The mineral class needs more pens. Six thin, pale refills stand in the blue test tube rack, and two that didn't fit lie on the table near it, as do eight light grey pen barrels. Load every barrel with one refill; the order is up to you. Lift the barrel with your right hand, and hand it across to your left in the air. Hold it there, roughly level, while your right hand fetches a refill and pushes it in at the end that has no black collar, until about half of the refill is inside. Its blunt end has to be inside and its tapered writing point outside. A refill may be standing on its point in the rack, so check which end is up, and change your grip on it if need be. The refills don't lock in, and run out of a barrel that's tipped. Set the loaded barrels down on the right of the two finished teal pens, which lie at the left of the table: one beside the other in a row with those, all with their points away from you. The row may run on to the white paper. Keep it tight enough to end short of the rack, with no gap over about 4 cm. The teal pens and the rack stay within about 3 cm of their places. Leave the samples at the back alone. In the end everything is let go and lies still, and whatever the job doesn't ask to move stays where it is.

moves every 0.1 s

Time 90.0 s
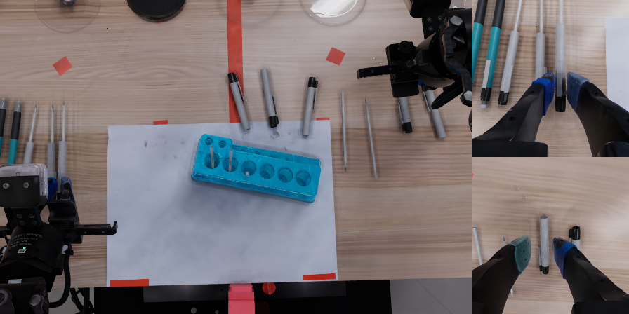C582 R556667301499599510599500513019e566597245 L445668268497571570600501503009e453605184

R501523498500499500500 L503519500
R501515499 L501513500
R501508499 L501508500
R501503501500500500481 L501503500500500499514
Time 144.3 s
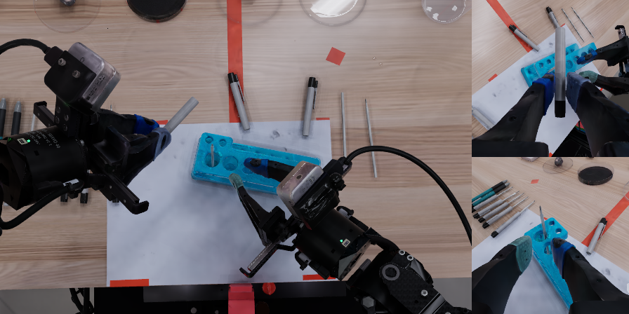C582 R500647270428533561568518571017e572603205 L484630276569565533568458440009e436605207

R497507501504497496500
R498506501503497497500
R499502501
hold
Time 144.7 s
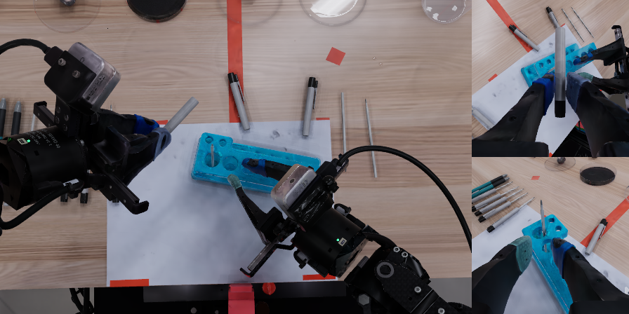C582 R500649270427533560566512574017e571604207 L484630276569565533568458440009e436605207

hold
hold
R495500504
R491501507501500499500
R487504510
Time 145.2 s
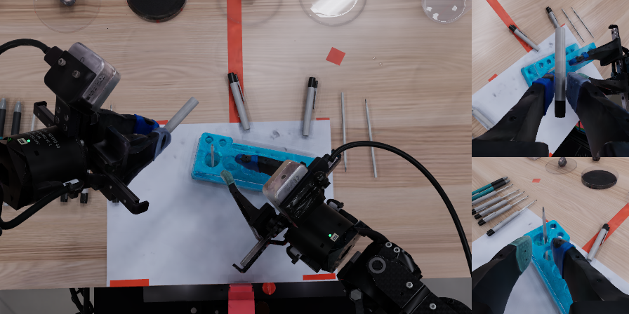C582 R497649272426532560566512575017e570605208 L484630276569565533568458440009e436605207

R484507513502500498500
R487506513
R491505510
R496504505499501499483
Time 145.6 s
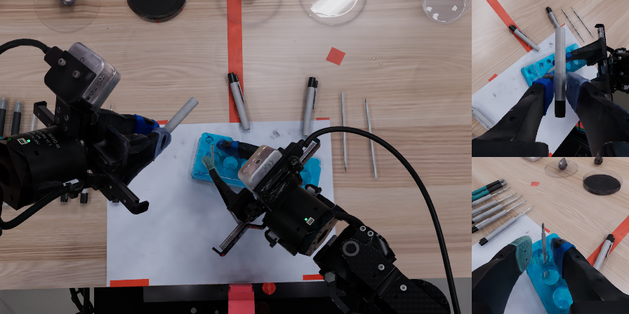C582 R493651276427532560566509575017e565608211 L484630276569565533568458440009e436605207

R498502502499501499483
R500501501500500500495
hold
R501493500
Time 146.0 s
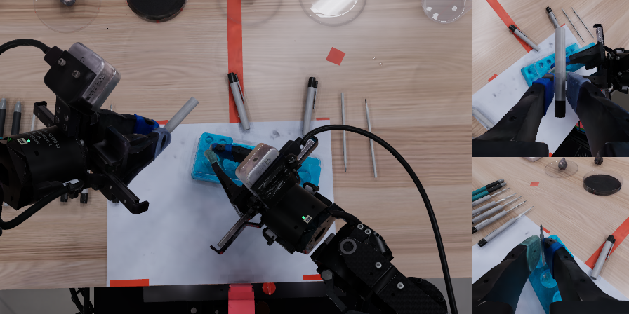C582 R492651276427532560566510575002e565608211 L484630276569565533568458440009e436605207

R501485500
R501469500
R502460499
R501458500
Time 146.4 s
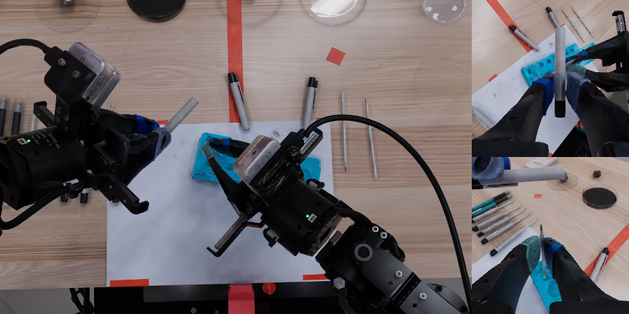C582 R492639276427533560565509575002e568606210 L484630276569565533568458440009e436605207

R500463500
R506476505494503503498
R512486510488505507498e501499497
R516494513485505508498
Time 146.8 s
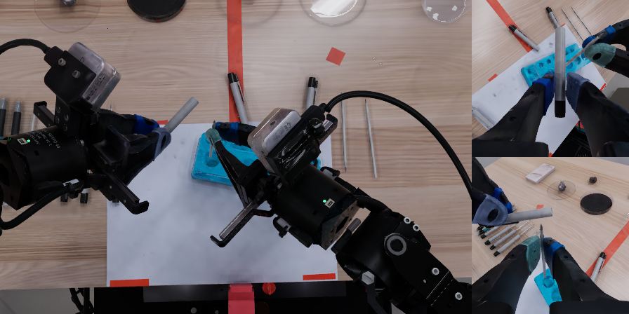C582 R494630279427535559568523570002e570605210 L484630276569565533568458440009e436605207

R516496514485505508498
R513496515485505508498
R513495517485506508498
R511495517485506509498
